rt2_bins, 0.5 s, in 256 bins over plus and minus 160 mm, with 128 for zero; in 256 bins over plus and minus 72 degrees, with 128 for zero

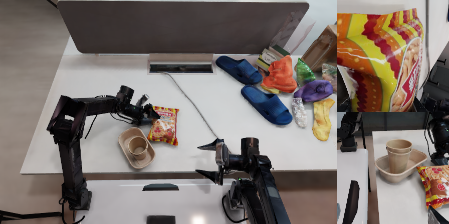R 117 -148 142, 17 97 -19, 98 -18 -1, 83. L 340 23 43, -4 -83 -56, 1 -56 83, 53. Camera -127 -15 869, 53 -2 -85, -2 -100 2

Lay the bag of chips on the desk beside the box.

0 128 128 128 128 128 128 12 139 123 179 128 128 128 110
